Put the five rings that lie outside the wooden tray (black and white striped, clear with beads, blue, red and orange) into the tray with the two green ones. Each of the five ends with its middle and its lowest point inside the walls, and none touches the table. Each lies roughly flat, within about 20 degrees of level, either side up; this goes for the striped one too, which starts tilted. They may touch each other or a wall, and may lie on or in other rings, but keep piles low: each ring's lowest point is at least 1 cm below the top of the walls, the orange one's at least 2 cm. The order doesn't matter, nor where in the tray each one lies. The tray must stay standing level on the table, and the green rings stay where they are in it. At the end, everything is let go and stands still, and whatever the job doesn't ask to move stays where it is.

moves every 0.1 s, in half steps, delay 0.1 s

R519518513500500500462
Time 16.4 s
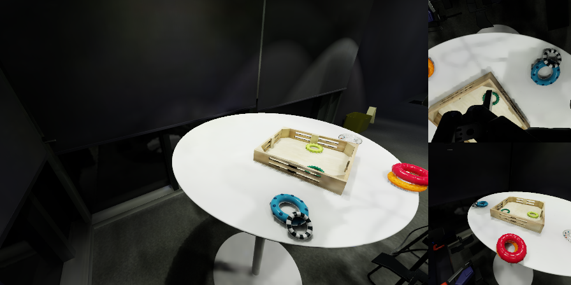C529 R586526310493599512404497472089e677458219

R536534528498500498462
R553548541498498498466
R563556551498496498476
R568558556500496498485
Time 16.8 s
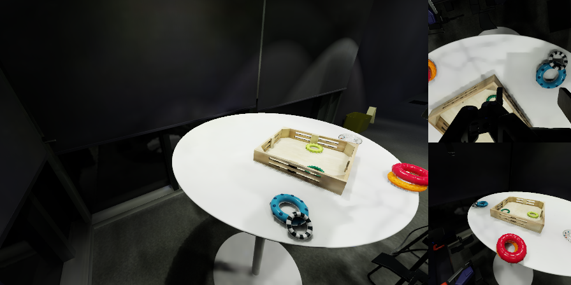C529 R590531312494599510404497472062e677457219

R568558556500496498494
R568556554
R568556554500496498500
R568556554497496496500
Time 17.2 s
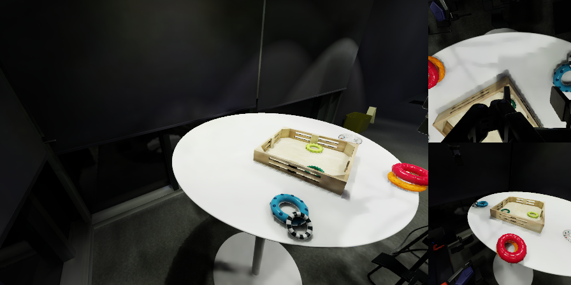C529 R599539319494599509404497471051e677457220

R568556554
R568556554
R568556554497496496500
R568556554497496496500
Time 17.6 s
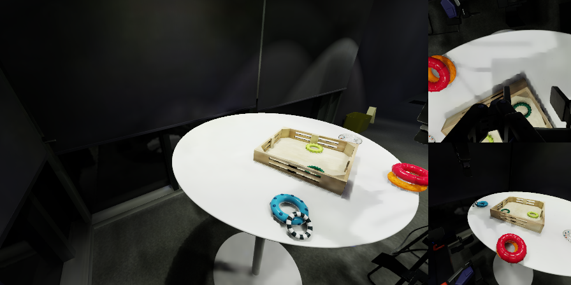C529 R608548326495600507405498470051e674455223

R568556554497494496500
R568558554497494496500
R568558554
R568560554
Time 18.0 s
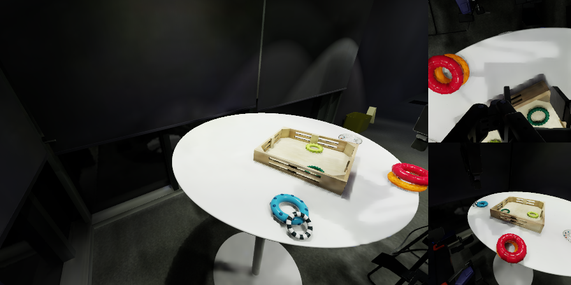C529 R617556333496600505405498469051e671452228

R568560554497496496500
R570560554497496496500
R570560554497496496500
R570560554497496496500
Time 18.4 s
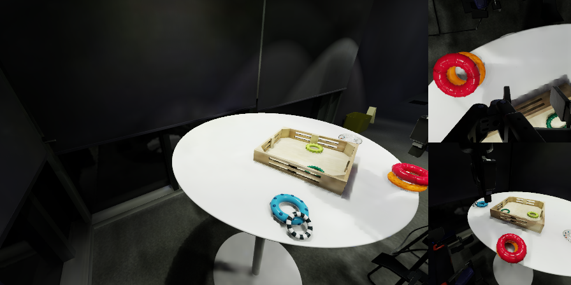C529 R626565339497600504405498468051e668449236

R568560554497496496500
R551542541497496496500
R547538540497496496500
R543532541497496496500
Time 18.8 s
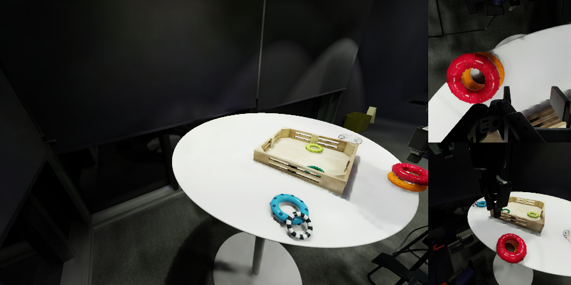C529 R634573344498600502405499468051e664446245

R543530543
R536522536
R531522533
R526520530
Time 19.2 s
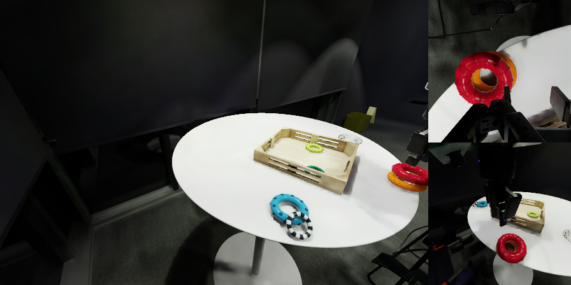C529 R638578348498600501406499467051e663445252

R526518528499496496500
R525516526
R525514526
R523512526
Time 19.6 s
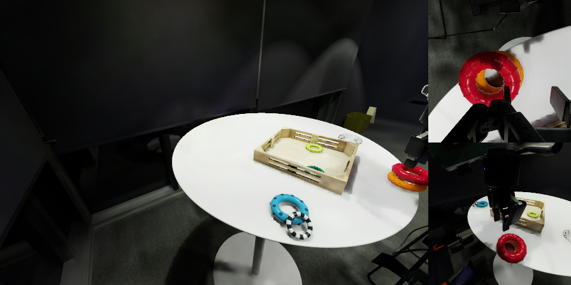C529 R640581349499600500406499467051e661445257

R525512524
R523512524
R520508520
R518502517
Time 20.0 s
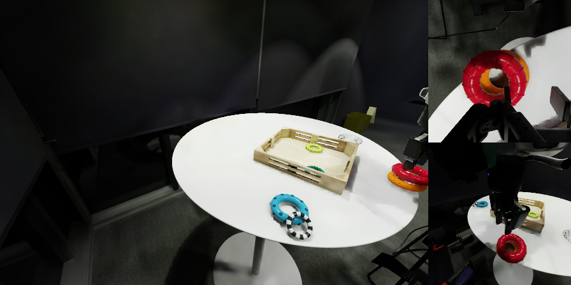C529 R642583351499600500406499467051e661445260

R515498515
R513496516
R513496516
R513496516
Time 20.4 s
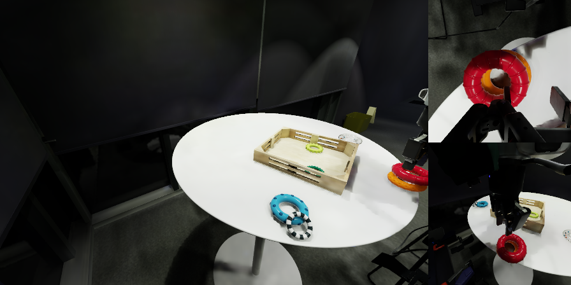C529 R642584351499600500406499467051e661445261

R513498512
R508498509
R505500503
hold
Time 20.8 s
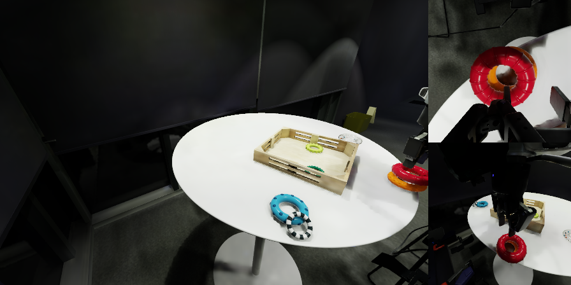C529 R644583353500600500406500466051e661445261

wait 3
R498510498
R498522498
R498536498
R497544496
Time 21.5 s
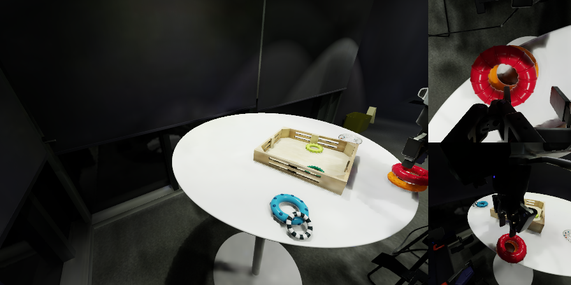C529 R644585353500600501406500466051e660445263

R499544494
R498540492
R498532492
R498528492
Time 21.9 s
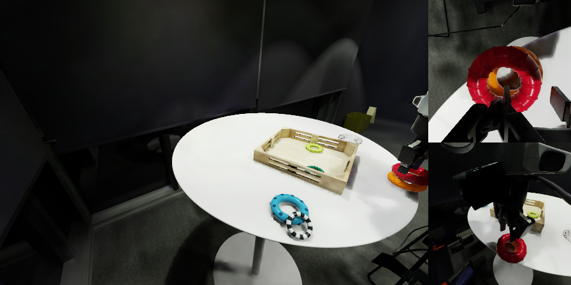C529 R644590354500600500406501465051e658446268

R498524492
R498522492
R498522490
R498516490
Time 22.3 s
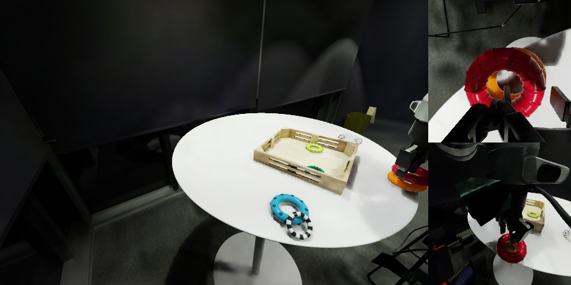C529 R644593354501600500406501465051e657446272

R498510490
R496506491
R496502491
R496500491
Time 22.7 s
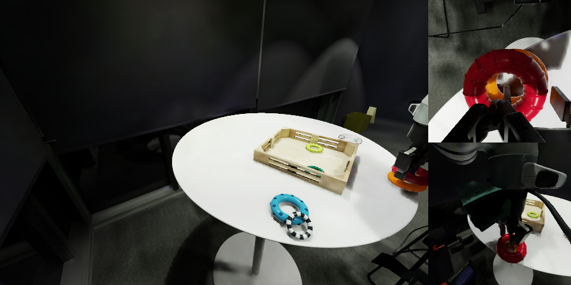C529 R644595354501600500406501465051e657446273

R496500493
R497498494
R497496496
R498496498
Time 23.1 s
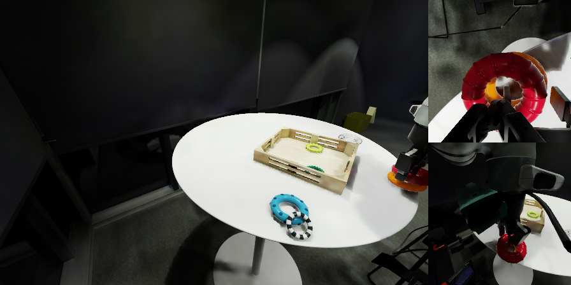C529 R644595353500600500406500466051e657446273

R498496498
R498496498
R498496498
R498496498
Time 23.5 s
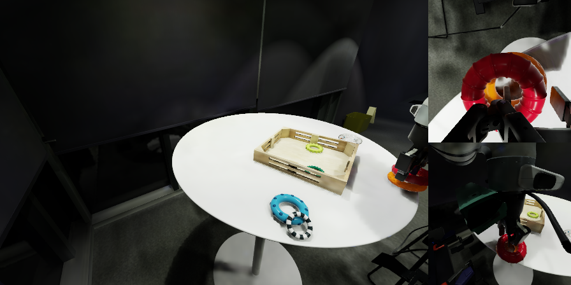C529 R644595353500600500406500466051e657446273

hold
hold
hold
hold
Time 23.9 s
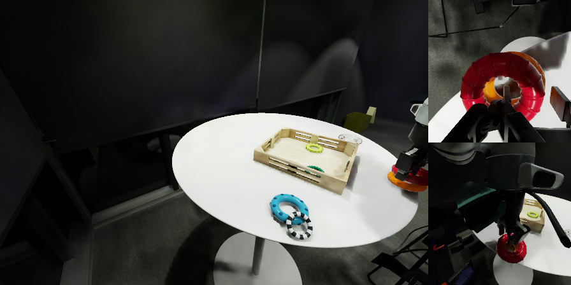C529 R644595353500600500406500466051e657446273

hold
R500500500498500500460
R500500500498500500460
R500500500498498500460
R500500500500498500463
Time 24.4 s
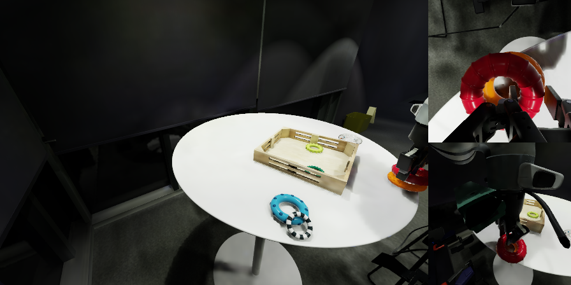C529 R644595353499600500406500466034e657446273

R500500500500500498471
R500500500500500498471
R500500500500500498471
R502500500
R502500502
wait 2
R495476505
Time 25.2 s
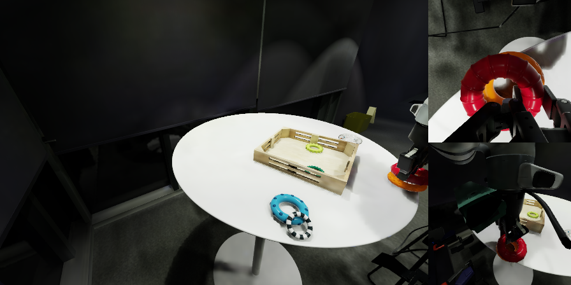C529 R643595353500600500406500465029e657446272

R485450509
R465436521500494500490
R445430533500488502490
R428442541502484502490
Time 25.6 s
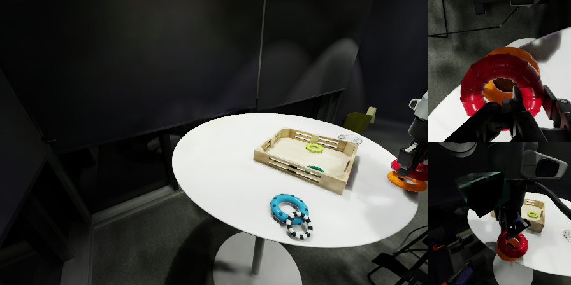C529 R641588354500600500407500463029e658446269

R417458545500482502490
R411476546498480502490
R408490549498480502490
R406502553496478501490
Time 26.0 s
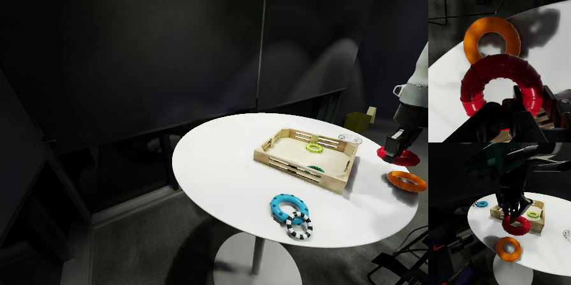C529 R631582359501600501410501456029e657446268

R407512555496478501490
R405518557494478501490
R405520557494478503490
R403520558494476503490
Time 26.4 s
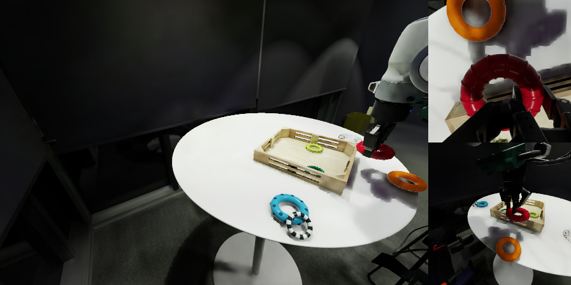C529 R619581365501600502415502447029e652447274

R403518558494476503490
R401518558496476503490
R401518558496478503490
R401522558494478503490
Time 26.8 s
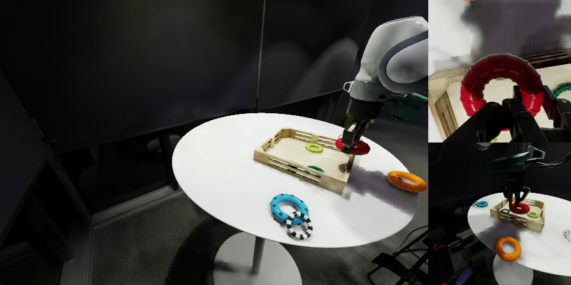C529 R607581372501600502422502438029e647449282

R401524556494478503490
R403532556494478503490
R404538553494478503490
R414548548494478503490
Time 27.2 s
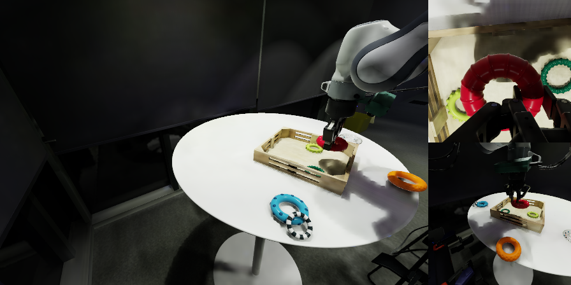C529 R595582379501600502428502431029e642453289

R423554544494480503490
R438558537494484503490
R447560531496486503490
R461548522496490503490
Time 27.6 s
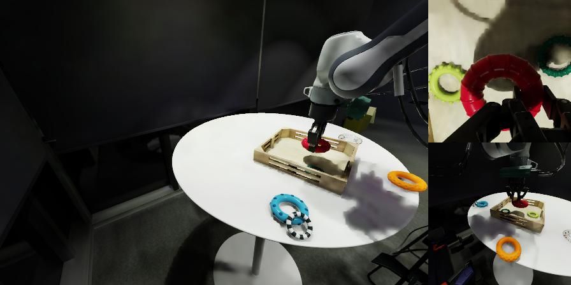C529 R586587383501600501434501425029e637457296

R467546519498492502490
R471542516498494502490
R474538515499494504490
R476538515501496504490
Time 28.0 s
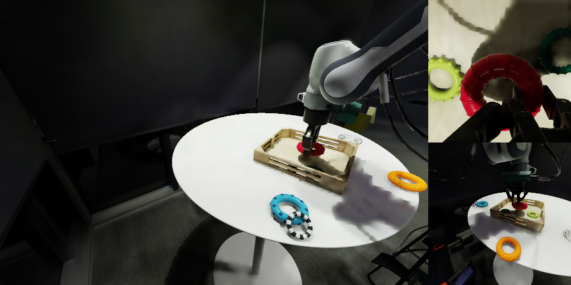C529 R584591384502600499435501424029e634460300

R478538514501496504490
R478540514501496504490
R480540512501496504490
R480540512501496504490
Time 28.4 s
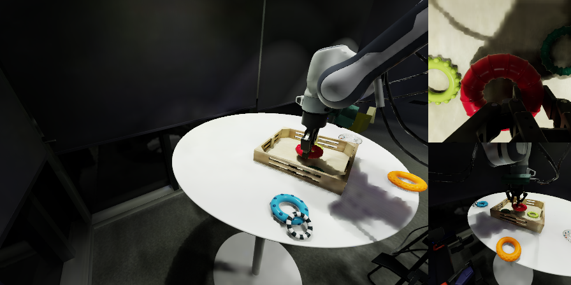C529 R583594385502600499436500424029e633462301

R480536512503496506490
R480530512503496506490
R482526512503496506490
R483522509503496504490
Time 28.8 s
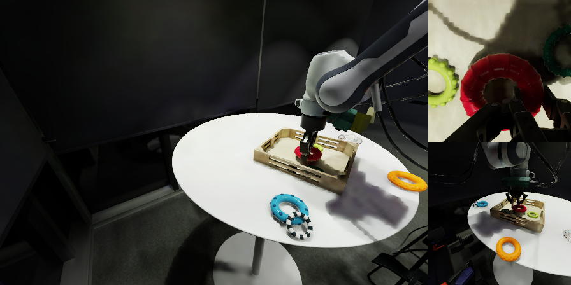C529 R583596385502600499436500423029e632463302

R483520509
R483520509
R483520509
R485518509
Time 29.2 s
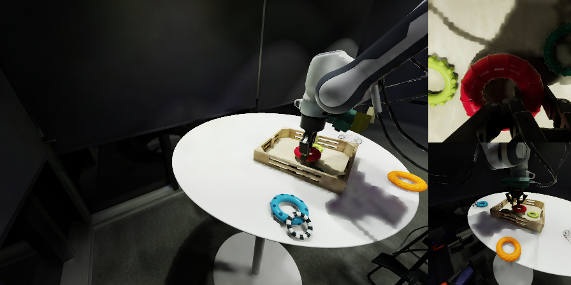C529 R583597385501600500436501423029e632463303

R489514506
R495506505
R499500504
hold
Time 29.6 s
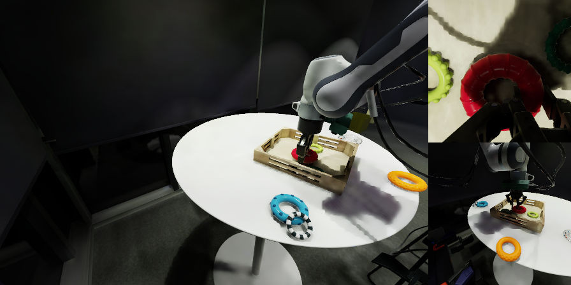C529 R581599386500600500437500422029e631465304

hold
hold
hold
hold
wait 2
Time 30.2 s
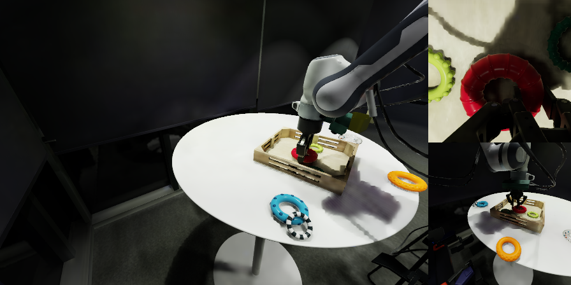C529 R581599387500600500437500422029e631465304

hold
R499498496
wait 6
R502498498498500500518
R502498498498500500518
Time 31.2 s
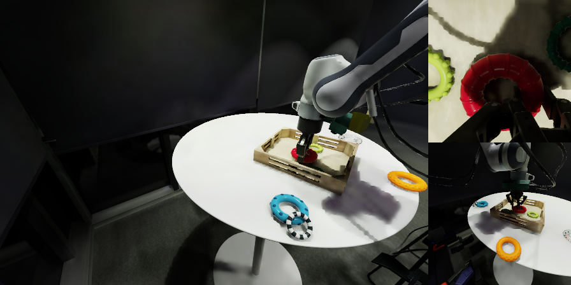C529 R581599386500600500437500422029e631465304

R502498498498500500518
R502498498498500500511
R499498496
hold
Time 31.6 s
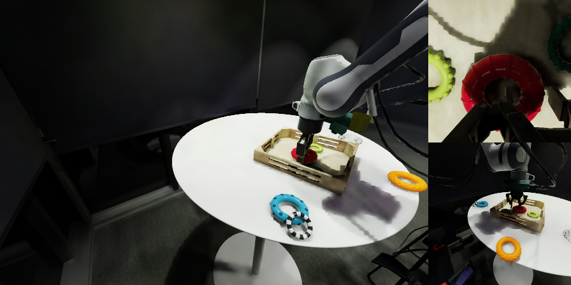C529 R581599386500600500437500422047e632465304

hold
hold
hold
hold
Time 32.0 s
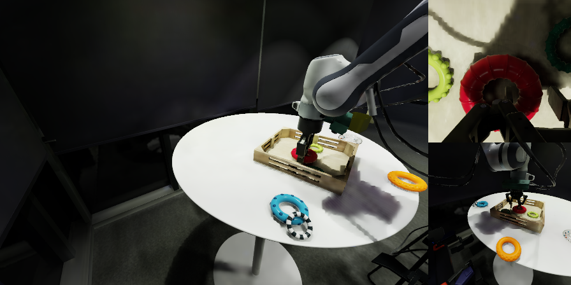C529 R581599386500600499437499422047e632464304

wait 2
R512468498
R521436494
R540422486
R557422477
R575442465
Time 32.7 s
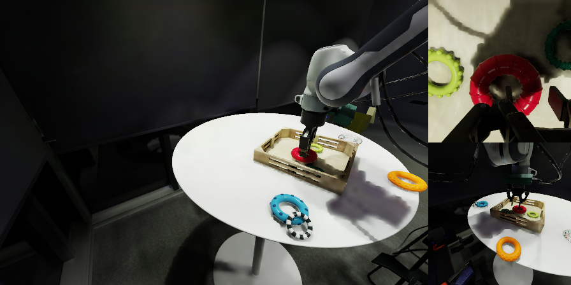C529 R584592387500600499437499422047e634461301

R585462457
R593480453
R595490453
R595496455
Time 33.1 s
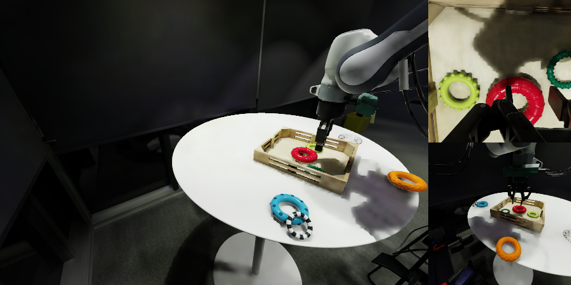C529 R595585383500600498437499422047e641456294

R594498457
R592500462507502503500
R590502462507502503500
R590502462507502503500
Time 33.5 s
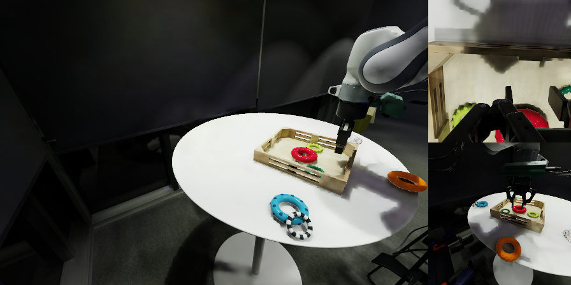C529 R608585377501600497437498422047e646452289

R591502464507502503500
R589500464507500503500
R589500466507500503500
R589500466507500503500
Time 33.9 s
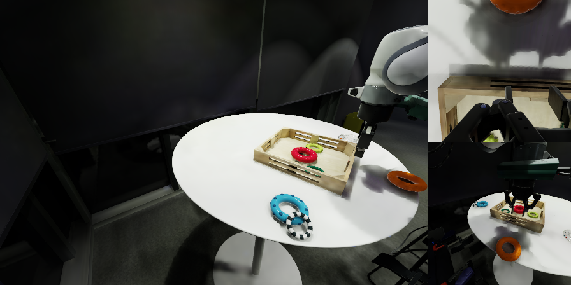C529 R622585372501600496437498423047e650449283

R589500466509502502500
R587500467509502502500
R587500467509500502500
R562500476508500500500
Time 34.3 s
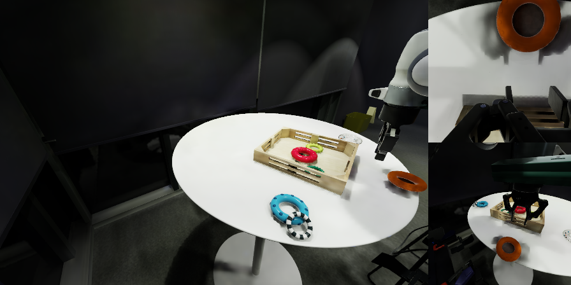C529 R636586367500600496436497423047e654448278

R557500479508500500500
R551502482508500500500
R554502483508498500500
R545502489508498498500
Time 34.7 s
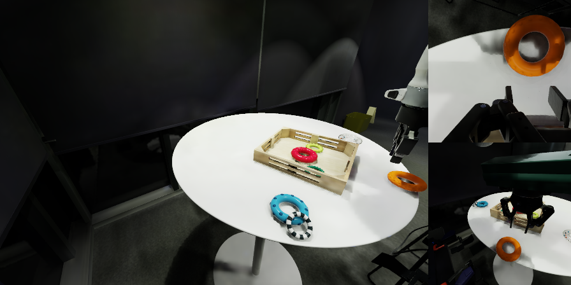C529 R643586364499600496436497423047e656447275

R539504490508498498500
R533504493508498498500
R531506494508498498500
R530506496508500498500
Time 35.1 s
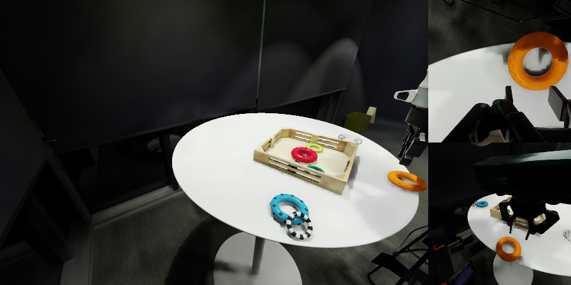C529 R648587362499600496436497423047e658446273

R530506496508500498500
R528506497508498498500
R528504497508498498500
R526504499508498498500
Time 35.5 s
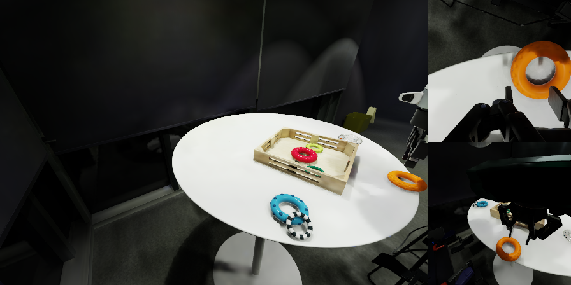C529 R651588361499600496436497423047e658446273

R520502500508498498500
R515500501507498496500
R511498504507500496500
R511498504508500498500
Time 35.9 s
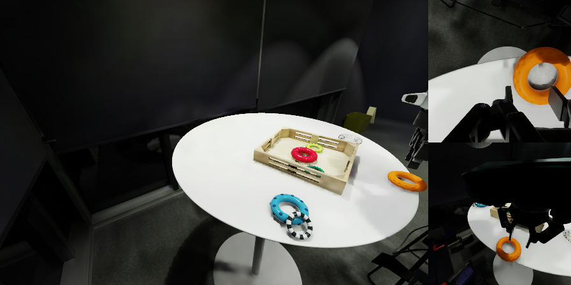C529 R652589360499600496436497423047e659446273

R509498504508500498500
R509498504508500498500
R508498500506500499500
R504498499
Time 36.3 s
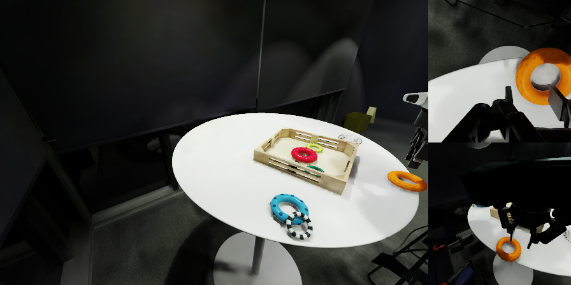C529 R653589361499600498437498423047e659446273

hold
hold
R496500501
R496502501
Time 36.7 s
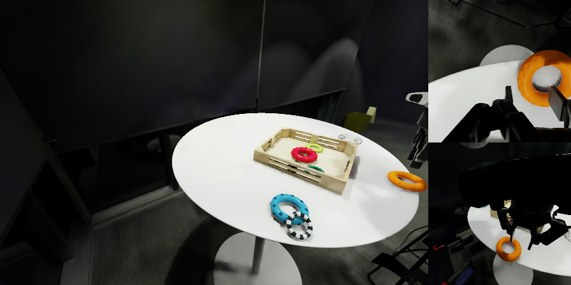C529 R654588360499600500437500423047e659446272

hold
hold
hold
hold
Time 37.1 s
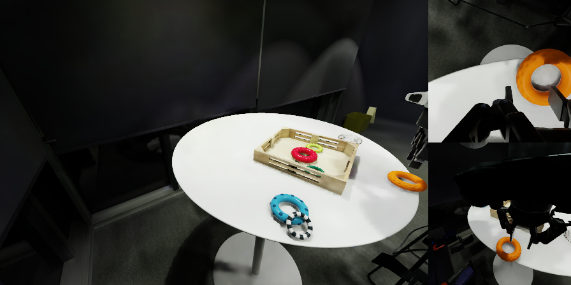C529 R653588360499600500436500423047e659446272

hold
R500514500
R498526500
R498540500
R498548502
R498548502
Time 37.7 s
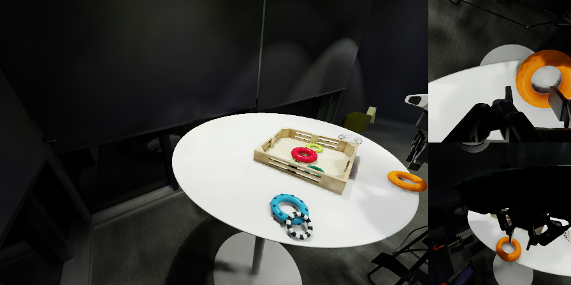C529 R653591360500600500436500423047e659446273

R499544504
R499538504
R499532506
R499530506
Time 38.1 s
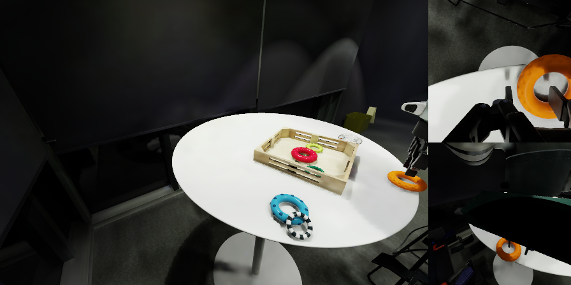C529 R653596360500600500437500423047e658448278

R497528507
R497528505
R497522505
R497516505
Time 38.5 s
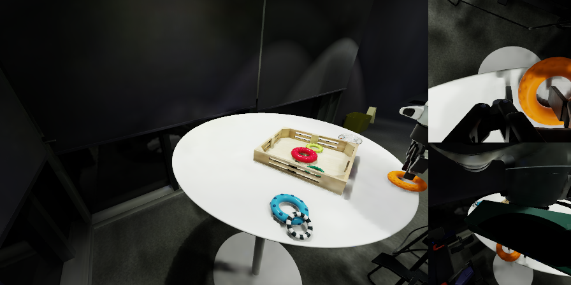C529 R654599360500600500437501423047e657448281

R497510507
R497508507
R497506507
R497504507
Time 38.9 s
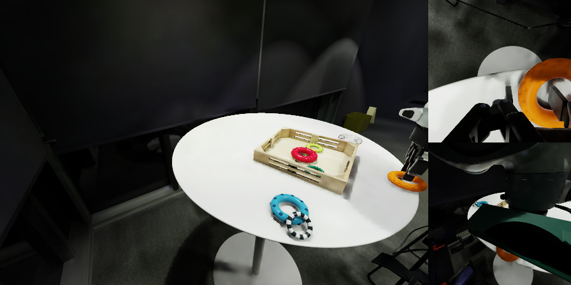C529 R654600360500600500436500423047e657449283

R497502507
R499500506
hold
hold
